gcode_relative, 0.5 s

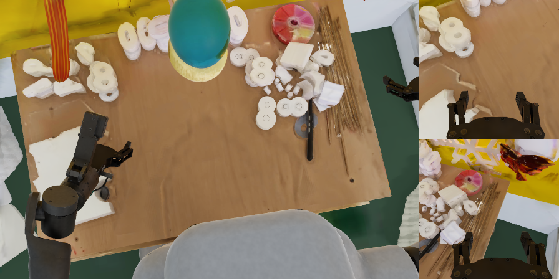R 355 -425 163, 74 33 -58, 38 -92 -3, 72. L 317 215 111, 57 -28 -77, -46 -89 -1, 72. Camera 108 30 1248, 15 -2 -99, -16 -99 0

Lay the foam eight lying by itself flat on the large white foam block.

T2 G91 G1 X-43.5 Y-44.4 Z-3.2 A1.8 B3.5 C-2.2 S72.4
